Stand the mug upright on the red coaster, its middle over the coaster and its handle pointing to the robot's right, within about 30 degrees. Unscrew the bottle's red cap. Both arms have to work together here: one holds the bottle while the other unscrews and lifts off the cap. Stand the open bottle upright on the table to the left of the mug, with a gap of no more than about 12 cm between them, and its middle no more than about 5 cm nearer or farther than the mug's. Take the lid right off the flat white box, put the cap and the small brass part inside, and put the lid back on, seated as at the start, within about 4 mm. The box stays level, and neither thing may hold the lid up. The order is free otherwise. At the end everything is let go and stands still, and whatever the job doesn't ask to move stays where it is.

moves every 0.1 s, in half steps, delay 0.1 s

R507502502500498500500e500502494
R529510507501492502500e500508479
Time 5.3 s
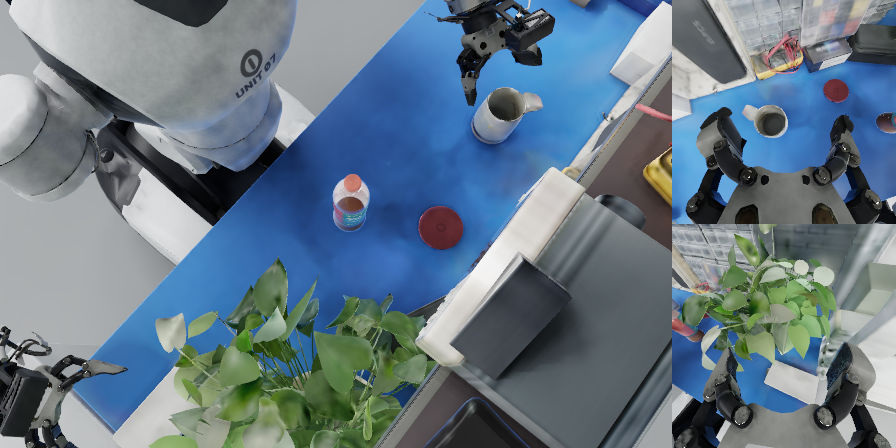C576 R424691228591527470469502405121e340672322 L572716362546555430416499445120e474706435

R561522516503482500500e499514456
R590530528504472502500e501520433
R609538541504464505500e505522414
R621544555501458510500e512520397
R625550569500452516500e520514385
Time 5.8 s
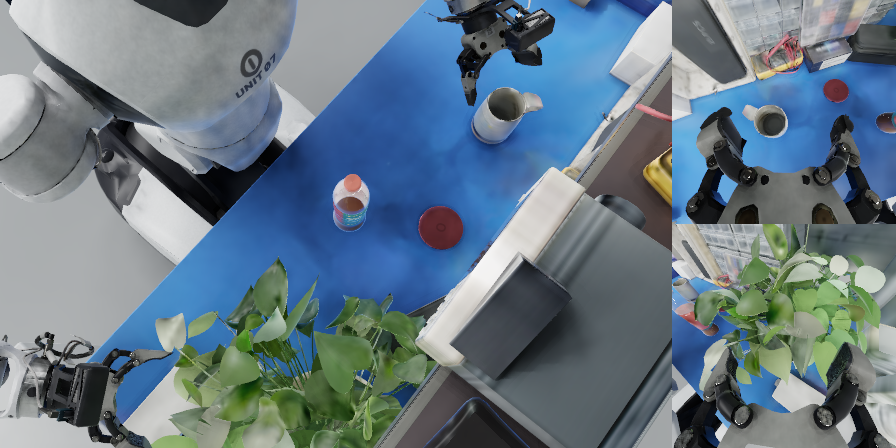C576 R444699235595531492490503401121e341675308 L572716362546555430416499445120e474706435

R618556583497448521500e530504375
R604564590491444526500e537490371
R578574591483444533500e545474372
R548582580479446539500e551456378
R514586562474450543500e556440387
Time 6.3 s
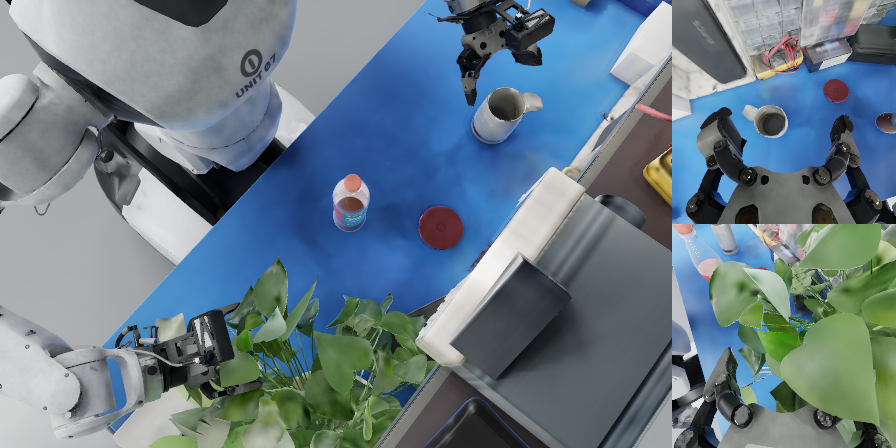C576 R469715257579553530536499407121e349672277 L572716362546555430416499445120e474706435

R482590534467454547500e556424399
R453588503464460550500e556412415
R428578472461466549500e553404433
R412562444459474548500e548400451
R402550434462478548500e544406465
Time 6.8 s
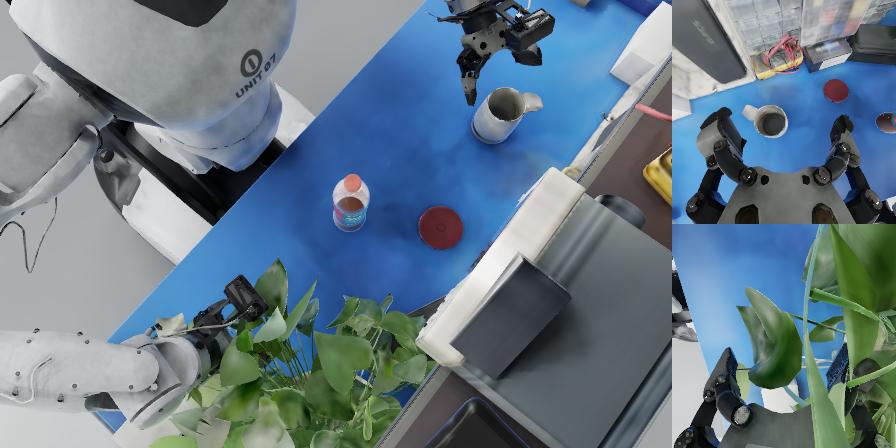C576 R459736260537588530568496426121e362653256 L572716362546555430416499445120e474706435

R395530414460484545500e539398477
R402508405462490538500e531408490
R418498423471494530500e520432499
R437494438479496521500e515450503
R462494462486498512500e508470503
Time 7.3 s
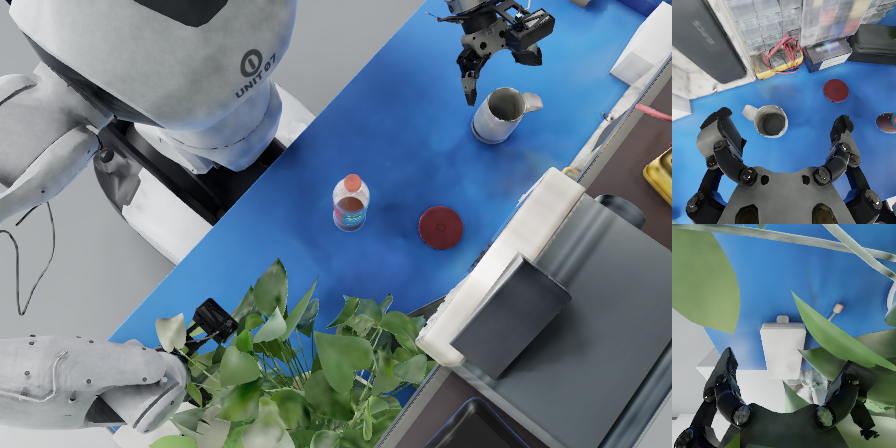C576 R436742241503600504576501435121e370633251 L572716362546555430416499445120e474706435

R486496483494500505500e503488500
R498498494
hold
hold
hold
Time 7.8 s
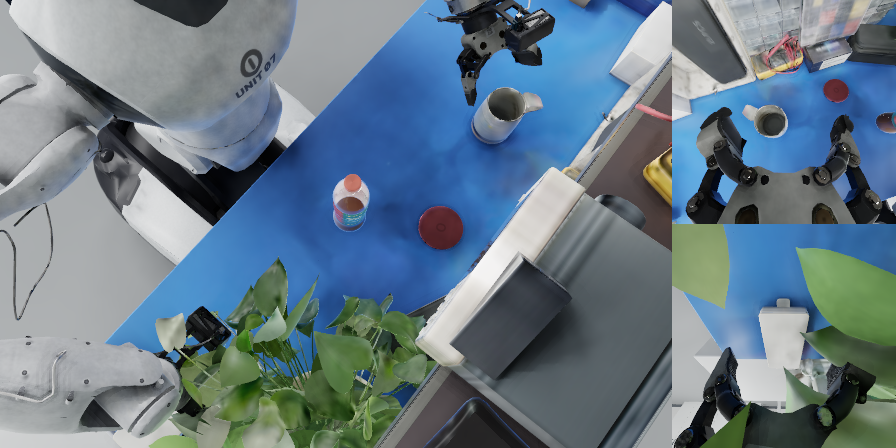C576 R433741238499600500576501435121e371630252 L572716362546555430416499445120e474706435

R487504485
R475506471
R464508457
R464508457e508472503
R473506465e518470500
R475506471
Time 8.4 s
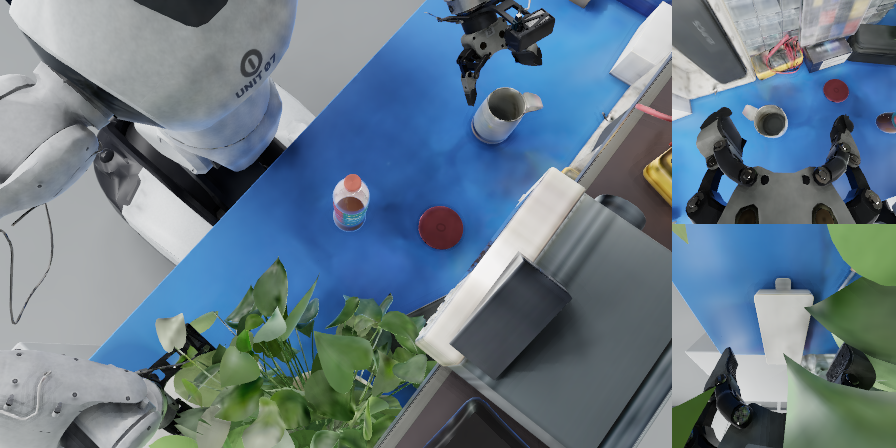C576 R427743231500600500576501435121e371627252 L572716362546555430416499445120e474706435

R476508475
R479506479
R486504483e519480497
R488504486e523476496
R485502486
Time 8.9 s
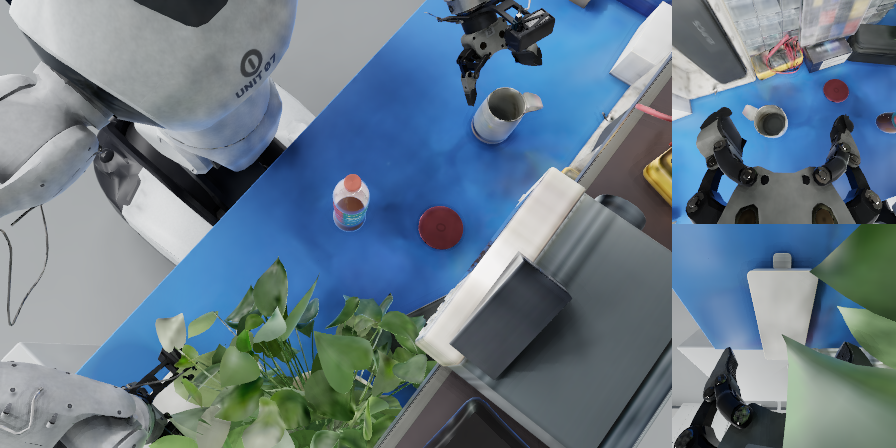C576 R423744226500600500576501435121e373624252 L572716362546555430416499445120e474706435

R488502489
R491504489
R492502491e519486497
R492502491e521482497
R492502494
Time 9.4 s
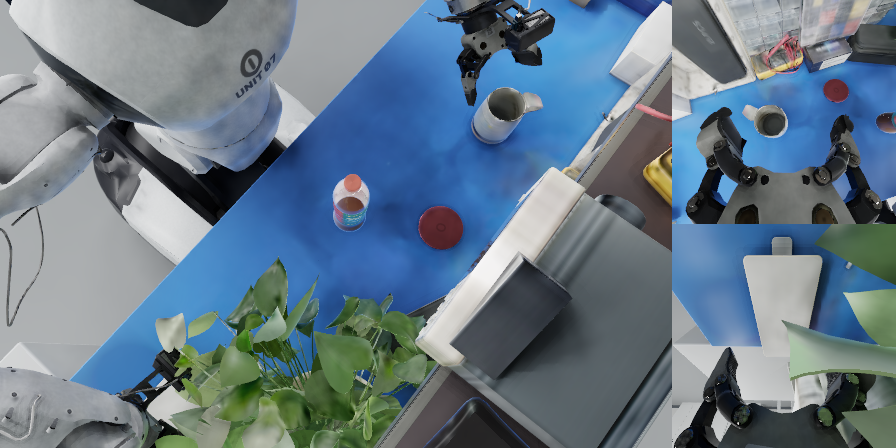C576 R421744223499600500576501435121e376622252 L572716362546555430416499445120e474706435

R496502498
hold
hold
R501524502500498500487
R501548504500498500487
R501556507502498499491
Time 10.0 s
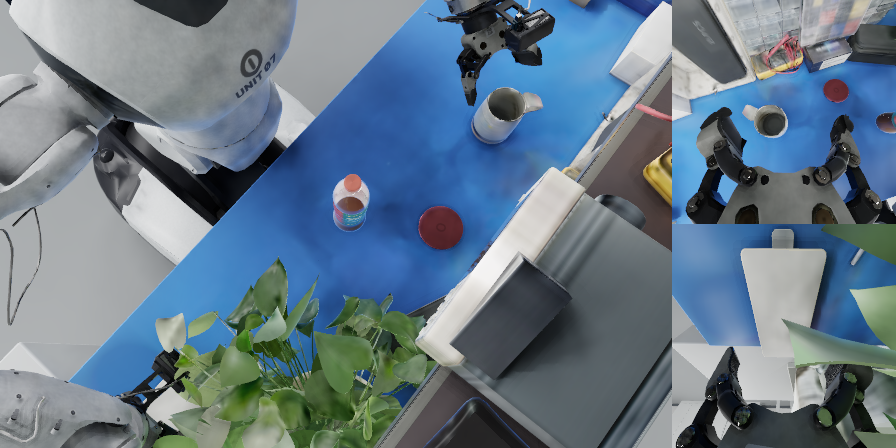C576 R420746222499600500577501436117e377622251 L572716362546555430416499445120e474706435

R501552504
R500540503e510528487
R500530503e512518490
R498518501
R500512500
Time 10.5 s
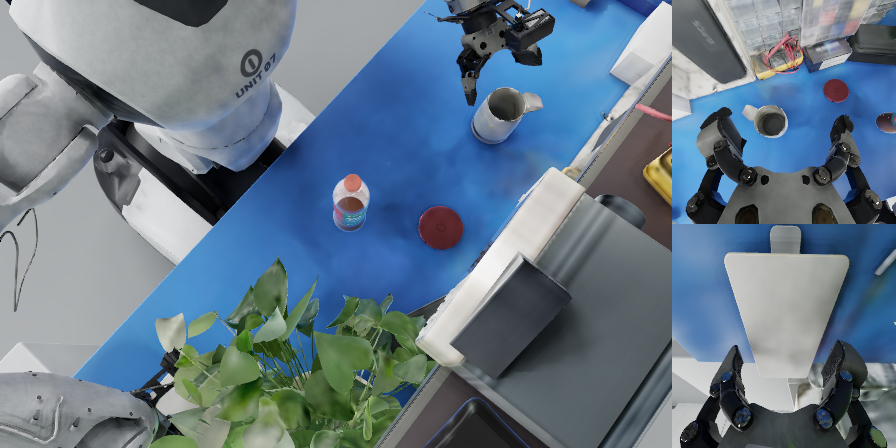C576 R421757224499600500577501437108e378631248 L572716362546555430416499445120e474706435

R499508498500500500466
R499504498500500500466
R500502500500500500477
R500500500500500500486
R500500500500500500486
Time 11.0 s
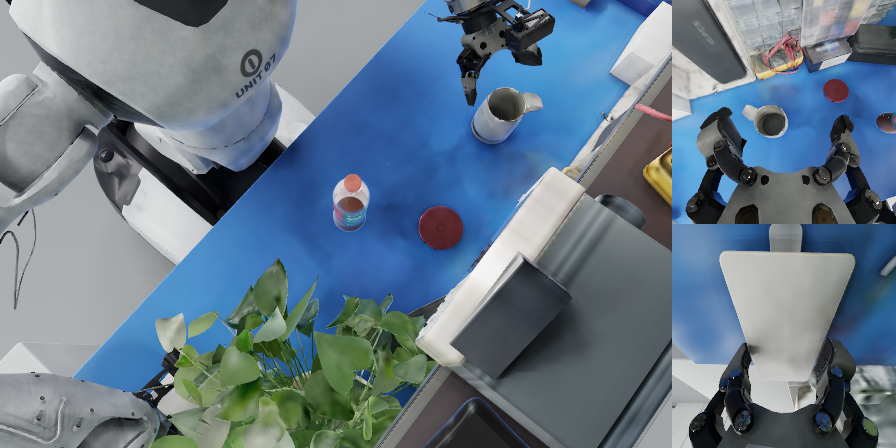C576 R420759223499600500577501437089e378631248 L572716362546555430416499445120e474706435

R500500500500500500486
R500490500
R500480500
R501458502
R503442500
R503458497
R503484497
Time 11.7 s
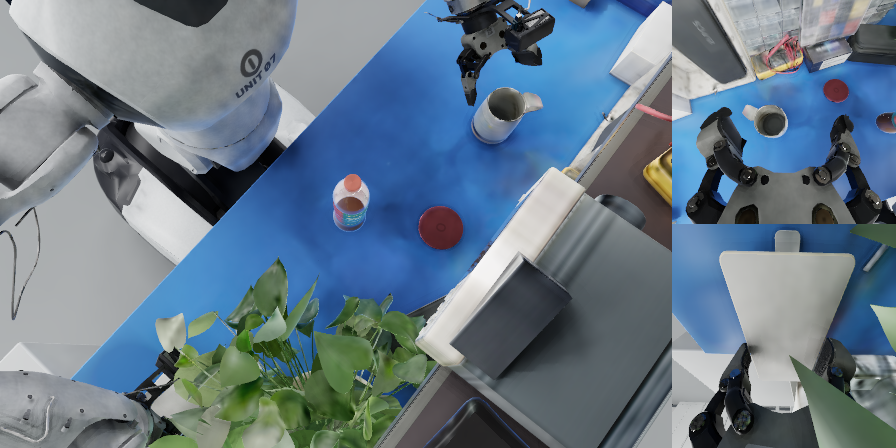C576 R420751223499600500577501437089e378626249 L572716362546555430416499445120e474706435

hold
hold
hold
R511500525
R521498546
R531498561
